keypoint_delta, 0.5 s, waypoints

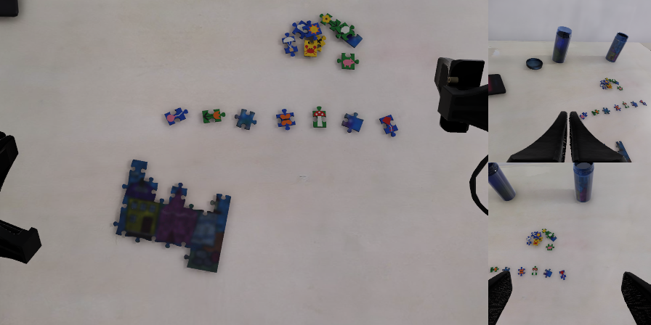R 246 592 271, -11 74 66, 99 12 4, 100. L -163 643 215, 45 38 81, 89 -24 -39, 2. Camera 831, 5 95 31, 100 -6 0

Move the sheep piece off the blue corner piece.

R427557644511561401512550392 L575608487485542485493533484
